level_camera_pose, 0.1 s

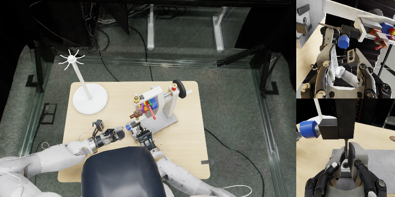R -24 1165 409, -48 2 88, 88 -2 48, 4. L -106 1119 374, 88 0 47, -13 -96 25, 35. Camera 1255, 2 90 44, 100 -2 0
R494791352452502588588498548004 L473780343588500547487404525035

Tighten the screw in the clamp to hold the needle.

R494791352452502587587498548000 L473780343588500547486404525035
